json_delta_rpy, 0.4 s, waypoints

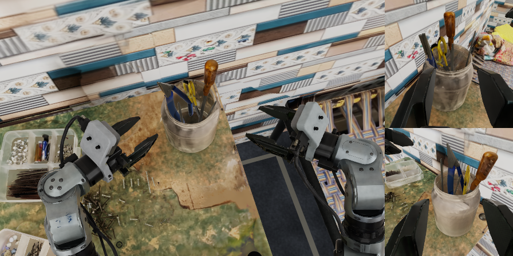R 341 -126 234, 64 74 -22, 76 -65 -2, 51. L 376 72 229, 50 -84 -21, -86 -51 3, 42. Camera 129 43 828, 36 -8 -93, -23 -97 0

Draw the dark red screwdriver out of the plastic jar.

{"right": {"position": {"x": 0.1, "y": -0.2, "z": 0.1}, "rotation": {"roll": 0.0, "pitch": -0.1, "yaw": 0.1}, "grip": 0.62}, "left": {"position": {"x": 34.3, "y": -42.0, "z": -26.6}, "rotation": {"roll": -1.1, "pitch": 2.7, "yaw": -7.5}, "grip": 0.41}}
